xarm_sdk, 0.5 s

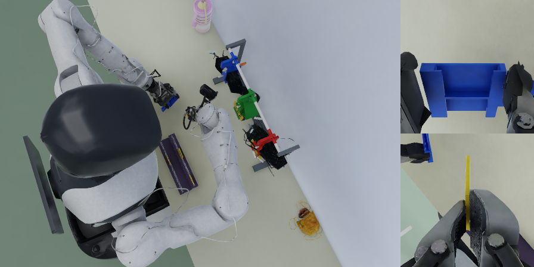R 321 161 161, -18 52 -84, 57 -64 -51, 2. L 274 273 90, 51 -52 -69, -86 -31 -40, 61. Camera 193 -221 1330, 11 23 -97, 92 -40 1
right.set_servo_cartesian([321.5, 161.3, 160.5, -148.4, -10.4, 35.1])
right.set_gripper_position(16)
left.set_servo_cartesian([274.5, 273.4, 90.2, -149.9, -37.0, -89.6])
left.set_gripper_position(432)

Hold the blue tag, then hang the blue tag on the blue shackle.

right.set_servo_cartesian([323.5, 165.8, 154.9, -151.0, -11.4, 38.8])
right.set_gripper_position(0)
left.set_servo_cartesian([307.1, 231.2, 96.8, -137.8, -44.8, -97.2])
left.set_gripper_position(141)
